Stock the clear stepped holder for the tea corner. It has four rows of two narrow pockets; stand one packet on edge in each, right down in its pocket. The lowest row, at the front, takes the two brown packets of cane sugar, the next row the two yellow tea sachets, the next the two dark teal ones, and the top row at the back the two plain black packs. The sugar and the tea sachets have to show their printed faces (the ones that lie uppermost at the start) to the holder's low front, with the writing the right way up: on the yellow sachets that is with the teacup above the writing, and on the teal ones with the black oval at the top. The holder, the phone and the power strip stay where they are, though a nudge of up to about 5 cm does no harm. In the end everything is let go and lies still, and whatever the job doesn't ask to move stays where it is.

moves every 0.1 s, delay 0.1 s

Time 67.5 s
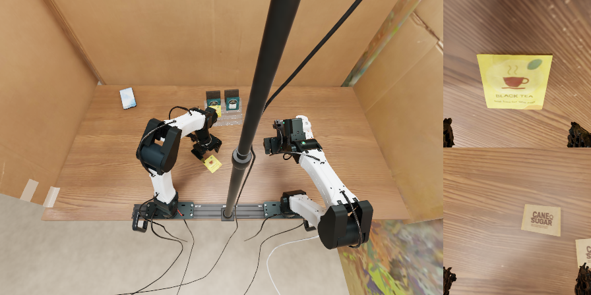C562 R559690362487581558598502519079 L489714354517597483575499566076

L500509501
L500519502
L499527500
L497528499
L497523498
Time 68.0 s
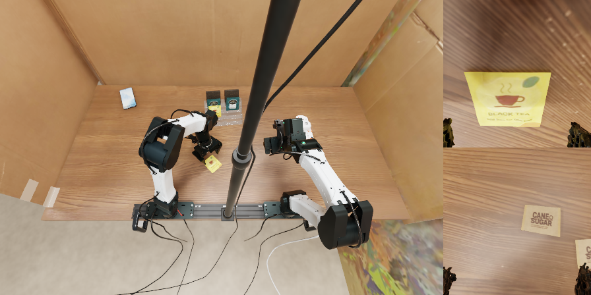C562 R559690362487581558598502519079 L489721355517597484575498566076

L497517499
L498512500
L498510501
L498508500
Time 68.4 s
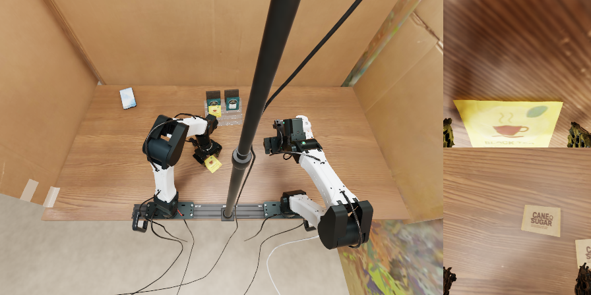C562 R559690362487581558598502519079 L489727355517597483575499566076

L498506500
L498505500
L498506500
L498506500500500499485
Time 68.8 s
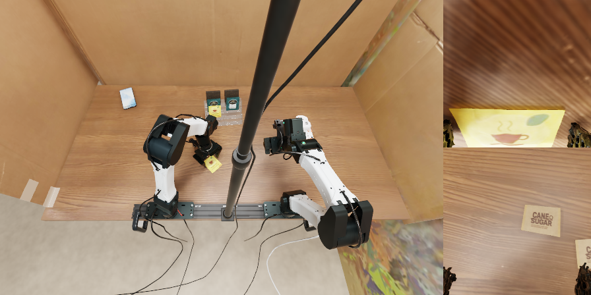C562 R559690362487581558598502519079 L489728355517597483575499566076

L498506499500500499485
L498506498499500500492
L498506498
L498496498
